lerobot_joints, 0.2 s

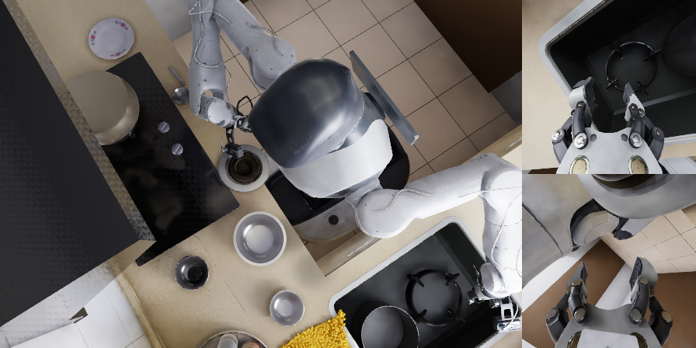R joints 14 -4 -43 -136 16 9 70, 72 -210 242, -52 37 -77, 36 -73 -59, 80. L joints 0 77 33 -96 5 -5 -32, -220 676 246, 5 41 -91, 91 -40 -13, 49. Camera 299 158 1574, -11 -16 -98, -84 54 0
{"right_j1.pos": 13.8, "right_j2.pos": -4.0, "right_j3.pos": -42.6, "right_j4.pos": -136.1, "right_j5.pos": 15.5, "right_j6.pos": 9.3, "right_j7.pos": 70.0, "right_grip.pos": 66, "left_j1.pos": 0.3, "left_j2.pos": 77.3, "left_j3.pos": 33.4, "left_j4.pos": -95.9, "left_j5.pos": 5.1, "left_j6.pos": -5.4, "left_j7.pos": -31.9, "left_grip.pos": 41}

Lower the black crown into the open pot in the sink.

{"right_j1.pos": 13.6, "right_j2.pos": -3.9, "right_j3.pos": -42.5, "right_j4.pos": -136.0, "right_j5.pos": 15.5, "right_j6.pos": 9.2, "right_j7.pos": 70.0, "right_grip.pos": 67, "left_j1.pos": 0.3, "left_j2.pos": 77.3, "left_j3.pos": 33.4, "left_j4.pos": -95.9, "left_j5.pos": 5.1, "left_j6.pos": -5.4, "left_j7.pos": -31.9, "left_grip.pos": 42}
